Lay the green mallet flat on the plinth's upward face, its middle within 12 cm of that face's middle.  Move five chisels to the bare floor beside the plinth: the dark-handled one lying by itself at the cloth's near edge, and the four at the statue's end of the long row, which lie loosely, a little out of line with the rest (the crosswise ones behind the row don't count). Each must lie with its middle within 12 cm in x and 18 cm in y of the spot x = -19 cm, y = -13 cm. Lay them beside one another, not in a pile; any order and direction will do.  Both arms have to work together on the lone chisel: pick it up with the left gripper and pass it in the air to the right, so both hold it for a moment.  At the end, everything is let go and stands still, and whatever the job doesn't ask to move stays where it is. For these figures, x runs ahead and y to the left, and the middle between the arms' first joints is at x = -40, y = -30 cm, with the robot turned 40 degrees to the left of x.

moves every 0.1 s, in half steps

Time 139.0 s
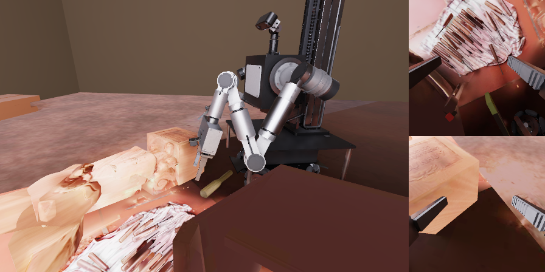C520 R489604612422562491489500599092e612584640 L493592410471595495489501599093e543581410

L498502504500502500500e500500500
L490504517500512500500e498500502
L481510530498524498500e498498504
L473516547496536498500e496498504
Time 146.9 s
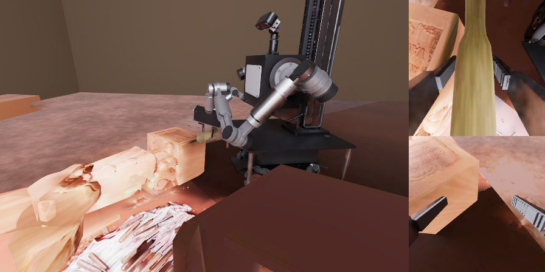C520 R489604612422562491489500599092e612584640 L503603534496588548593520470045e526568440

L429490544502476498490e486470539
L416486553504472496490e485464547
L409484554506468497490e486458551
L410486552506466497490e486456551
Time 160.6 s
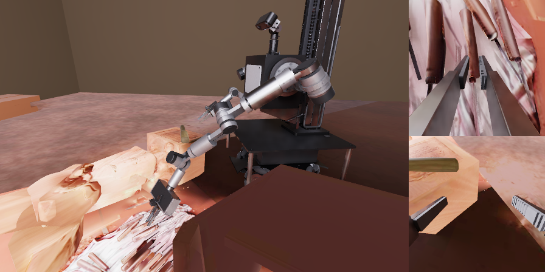C520 R489604612422562491489500599092e612584640 L437674438447581473444490582013e522558440

L500500500500500500506
hold
hold
hold
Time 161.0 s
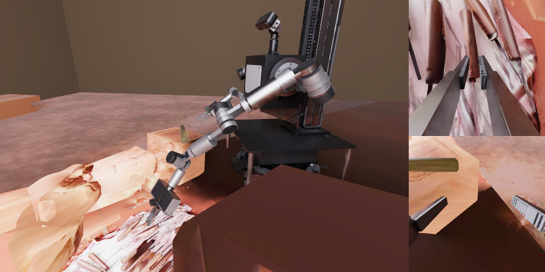C520 R489604612422562491489500599092e612584640 L437674438447581473444490582013e522558440

L515468492500500500490
L528436481
L524414466
L524416468
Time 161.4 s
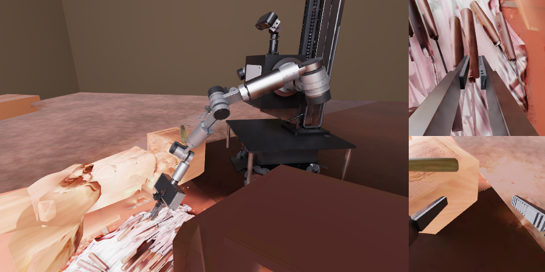C520 R489604612422562491489500599092e612584640 L444662435448581474443490582013e514540429

L529418473
L529418473
L512450483
L497482490e506506462
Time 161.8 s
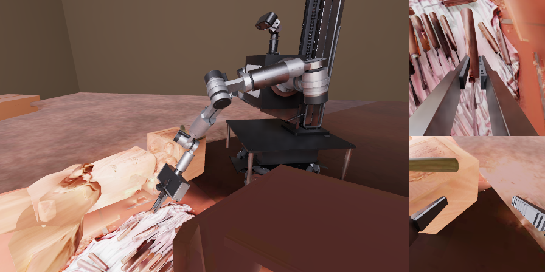C520 R489604612422562491489500599092e612584640 L448650431447581474444490582013e513530417

Le503508490
hold
hold
hold
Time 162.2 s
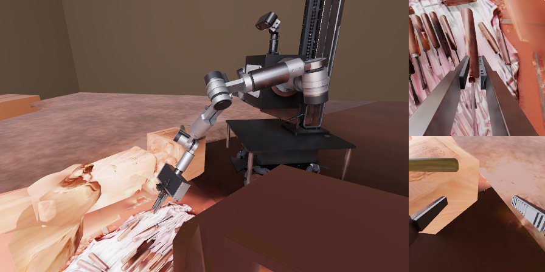C520 R489604612422562491489500599092e612584640 L448650431447581474443489582013e513530416

hold
L502506520498512498490e500504504
L513518578496540496490e498508516
L538530651495576491490e497512528
L573538711495606491490e498516538
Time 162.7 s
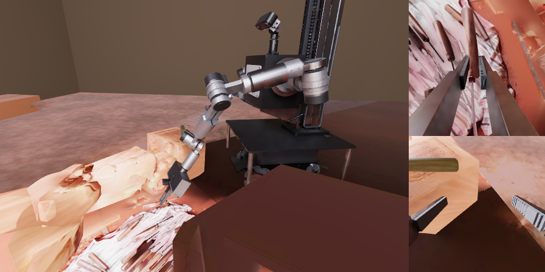C520 R489604612422562491489500599092e612584640 L453654453444582493480494598013e513532420

L616536744497624494490e499518546
L661528751498632496490e500520550
L690514730502628500490e503518549
L697500687506614503490e503516543
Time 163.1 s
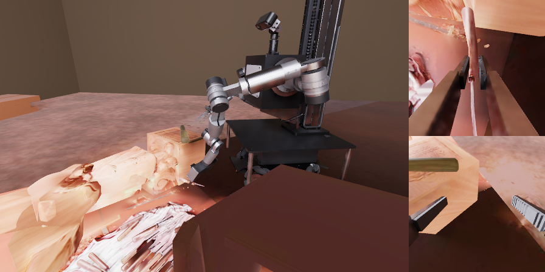C520 R489604612422562491489500599092e612584640 L488659502462583540568495574013e513536429

L670492634508590503490e502512532
L608492574506554503490e502508520
L543496529502520502490e501504510
L508498505
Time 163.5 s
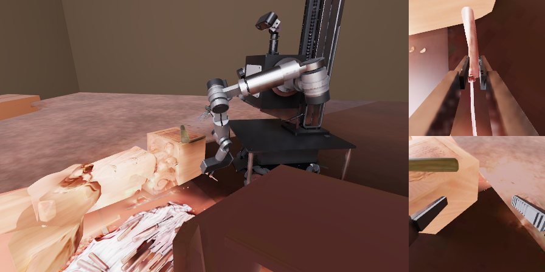C520 R489604612422562491489500599092e612584640 L507658516477581553588494547013e513537433

hold
hold
hold
L498518502e504518500
L496560502e516554504
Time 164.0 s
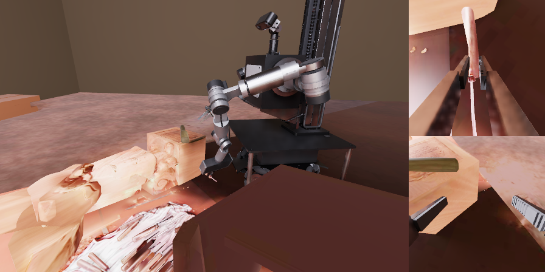C520 R489604612422562491489500599092e612584640 L506659516476581553588495547013e514538433

L502590502e525580509
L510578499e525566509
L510534499e511530505
L506506501
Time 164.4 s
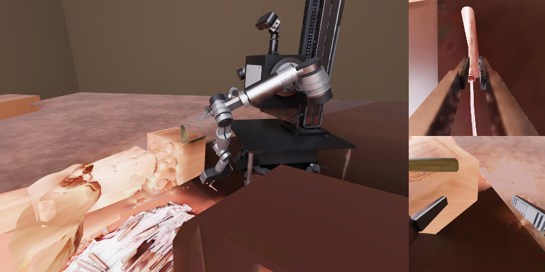C520 R489604612422562491489500599092e612584640 L507673516477582553589495546013e518550435

hold
hold
hold
L500500500500500500523
L500500500500500500523
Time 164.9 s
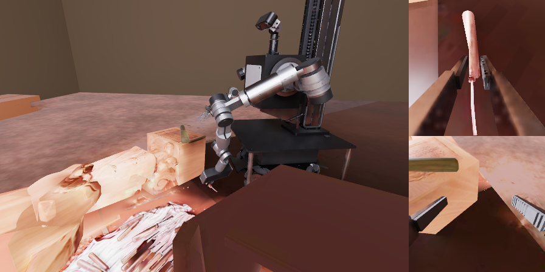C520 R489604612422562491489500599092e612584640 L507673516477582553589495546024e518550435

L500500500500500500516
hold
hold
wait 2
L497474508
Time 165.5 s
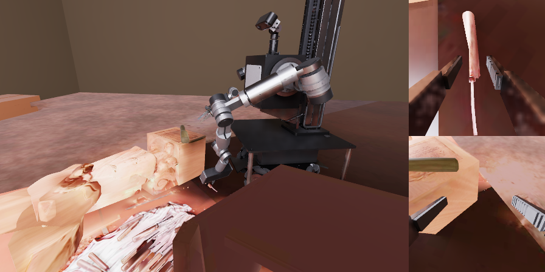C520 R489604612422562491489500599092e612584640 L507673516477582553589495546034e518550435

L492446513
L489436513
L489436513
L490436513
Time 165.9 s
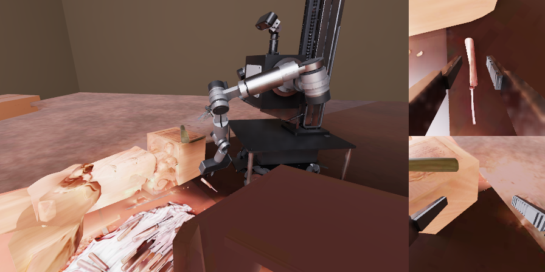C520 R489604612422562491489500599092e612584640 L506659519477581553589495546034e514538437

L490436513
L493462507e494472495
L496490502e499498490
hold
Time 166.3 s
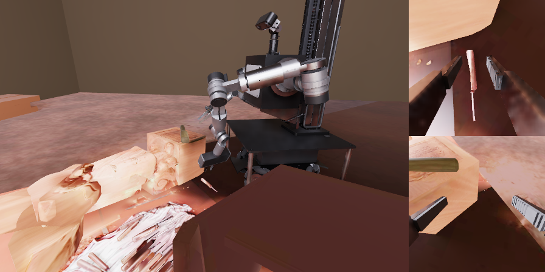C520 R489604612422562491489500599092e612584640 L504652521477581554589495546034e513532436

hold
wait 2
L429512448496468498500e499504476
L290534308490400497500e498510423
L333526337492422499500e499506437
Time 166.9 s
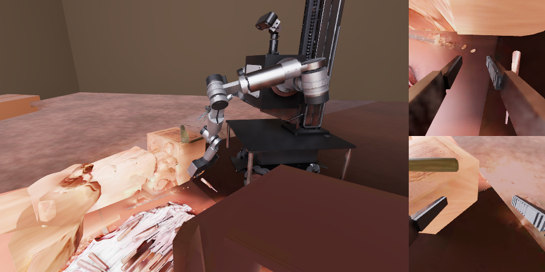C520 R489604612422562491489500599092e612584640 L481656500460583538565497576034e513534429

L342522277490410499500e504506428
L356518259494402499500e508508426
L421508346494444501500e505504454
L491502475500490500500
